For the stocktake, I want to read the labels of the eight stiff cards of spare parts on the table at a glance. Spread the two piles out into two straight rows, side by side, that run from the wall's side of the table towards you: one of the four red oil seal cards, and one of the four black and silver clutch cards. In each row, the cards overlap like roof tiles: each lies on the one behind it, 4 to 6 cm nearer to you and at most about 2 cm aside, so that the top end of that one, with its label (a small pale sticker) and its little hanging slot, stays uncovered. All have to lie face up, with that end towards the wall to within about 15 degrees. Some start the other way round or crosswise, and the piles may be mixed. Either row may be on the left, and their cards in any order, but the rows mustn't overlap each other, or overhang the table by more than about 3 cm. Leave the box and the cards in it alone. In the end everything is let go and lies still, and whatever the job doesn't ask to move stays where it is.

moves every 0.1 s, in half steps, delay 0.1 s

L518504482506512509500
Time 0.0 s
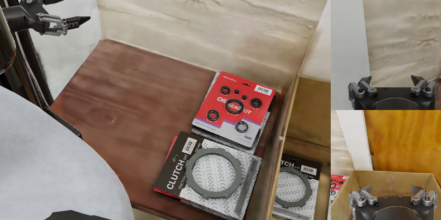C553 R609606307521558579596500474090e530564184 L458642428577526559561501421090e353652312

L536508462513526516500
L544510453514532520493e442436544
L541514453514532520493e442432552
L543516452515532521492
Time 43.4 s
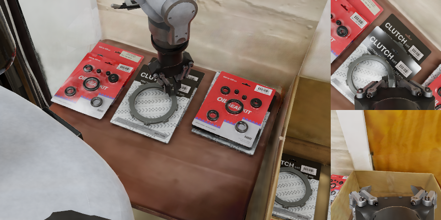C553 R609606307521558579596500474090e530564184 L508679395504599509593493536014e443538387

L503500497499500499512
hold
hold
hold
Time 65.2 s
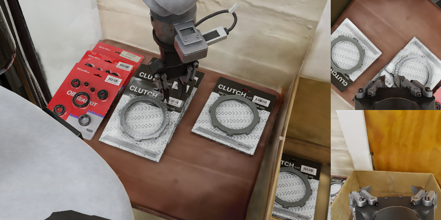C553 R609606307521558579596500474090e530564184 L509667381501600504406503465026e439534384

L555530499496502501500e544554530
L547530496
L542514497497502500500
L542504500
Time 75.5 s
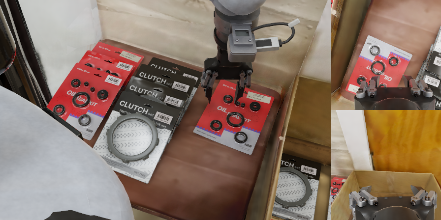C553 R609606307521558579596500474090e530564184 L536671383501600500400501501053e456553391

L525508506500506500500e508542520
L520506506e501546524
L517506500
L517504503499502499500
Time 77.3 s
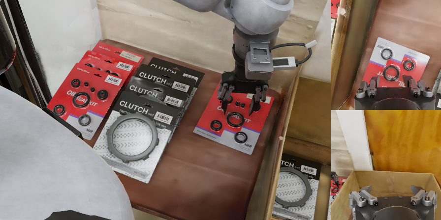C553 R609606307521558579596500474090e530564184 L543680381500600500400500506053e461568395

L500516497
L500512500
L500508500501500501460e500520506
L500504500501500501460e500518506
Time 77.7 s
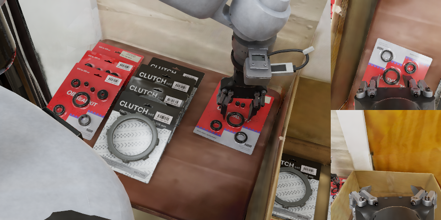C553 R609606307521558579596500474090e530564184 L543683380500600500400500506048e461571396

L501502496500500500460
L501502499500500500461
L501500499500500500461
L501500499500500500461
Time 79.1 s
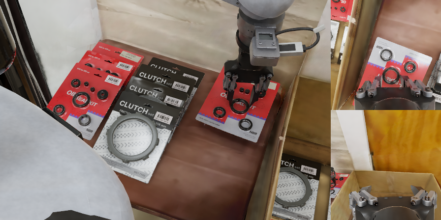C553 R609606307521558579596500474090e530564184 L541670380500600500400500506040e456566397

L445496501
L442498498503500500490
L434500498
L424498500504500499490
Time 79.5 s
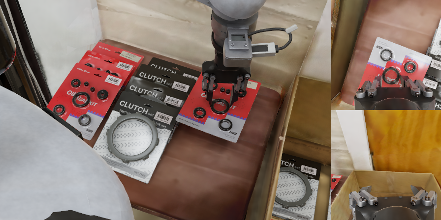C553 R609606307521558579596500474090e530564184 L529670380501600501400501505040e447563400

L451500498
L451500496
L438498500
L424498500503500500490
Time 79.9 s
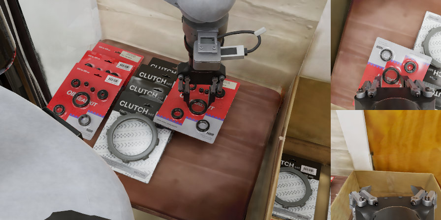C553 R609606307521558579596500474090e530564184 L519670380502600503400501505040e438561403

L451498498
L451500496
L439498501503500497490
L424500500
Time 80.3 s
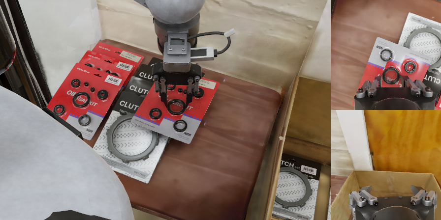C553 R609606307521558579596500474090e530564184 L507670379502600504400502505040e428560404

L451500496
L452500497503500500490e459488496
L439498501e443488494
L424498500503498500490
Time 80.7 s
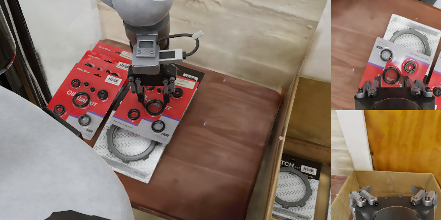C553 R609606307521558579596500474090e530564184 L494670379503600506400503504040e415559404

L451500498
L452500497
L438498500503500500490
L425500498503500500490
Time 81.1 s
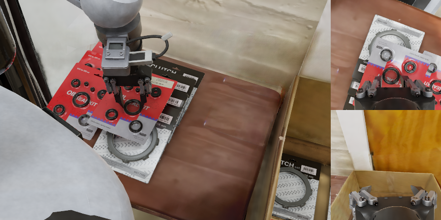C553 R609606307521558579596500474090e530564184 L484670379503600507400503503040e405558403

L452500497
L451500496501500499490
L438498500
L422500495501498499490
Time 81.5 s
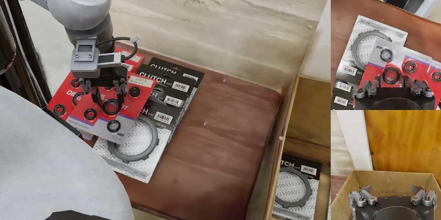C553 R609606307521558579596500474090e530564184 L473670379504600508400504503040e392560401

L452500497
L452506494
L441512500503500500490
L432518494
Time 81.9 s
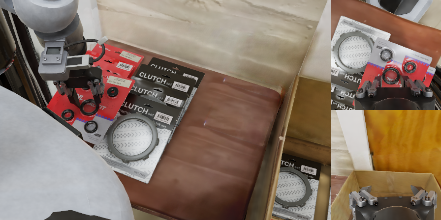C553 R609606307521558579596500474090e530564184 L459671379504599510400504502040e374567396

L448524493501500499490
L459532496503498497490
L472530494e472516483
L484524493501500499490e490500493
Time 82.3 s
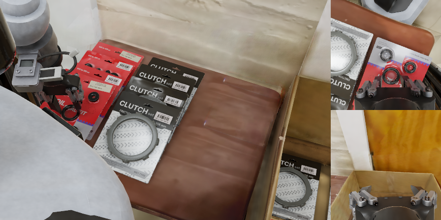C553 R609606307521558579596500474090e530564184 L451677378506599511400505502040e363575391

L493516501
L496512499
L499506501500500500514
L499502501501500501513
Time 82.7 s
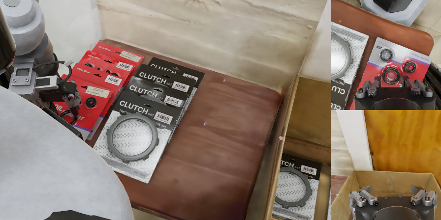C553 R609606307521558579596500474090e530564184 L450679378506599512400506502040e362575390

L499500501501500501511
hold
hold
hold
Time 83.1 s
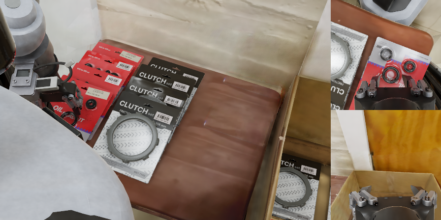C553 R609606307521558579596500474090e530564184 L450679378506599513400505502051e362574390

hold
L497458494489500506500
L494416489479500510500
L510432510490498501500
L513476516
L503498503e503490500
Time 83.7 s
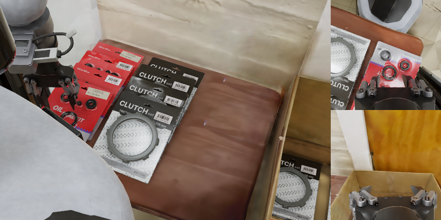C553 R609606307521558579596500474090e530564184 L449669377501600503400501502051e361573388

hold
hold
hold
hold
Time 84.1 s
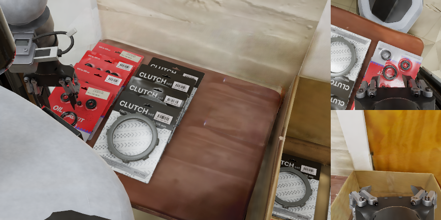C553 R609606307521558579596500474090e530564184 L449669377502600503400501502051e360573388

L484466530499500501519
L470430558499500501519
L474412576500498497532
L476410575499498499523e472442452
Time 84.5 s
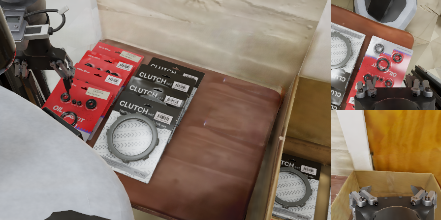C553 R609606307521558579596500474090e530564184 L444660383499600501400499503071e355577384

L484446549500496500514
L491478528503494500500
hold
hold
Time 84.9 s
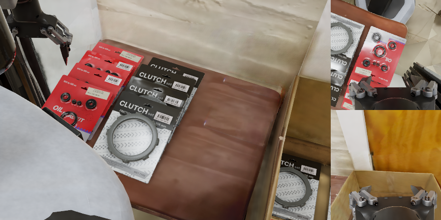C553 R609606307521558579596500474090e530564184 L442651391500600501400500502089e353571379

hold
hold
hold
hold
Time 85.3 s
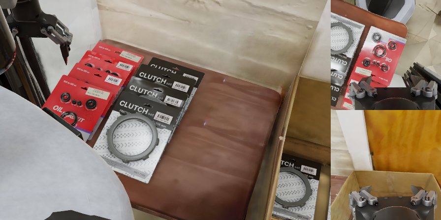C553 R609606307521558579596500474090e530564184 L442651391500600500400500502089e352571379

hold
hold
hold
hold
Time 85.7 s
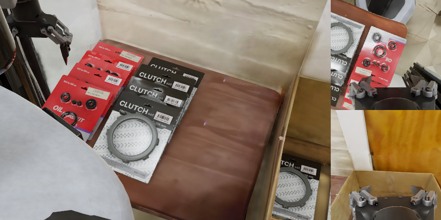C553 R609606307521558579596500474090e530564184 L442651391500600500400500502089e352571379

hold
hold
hold
hold
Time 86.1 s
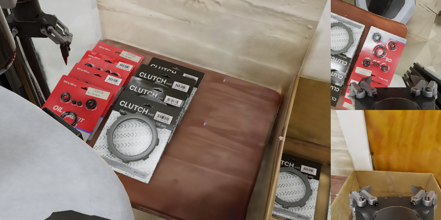C553 R609606307521558579596500474090e530564184 L442651391500600500400500502089e352571379

done
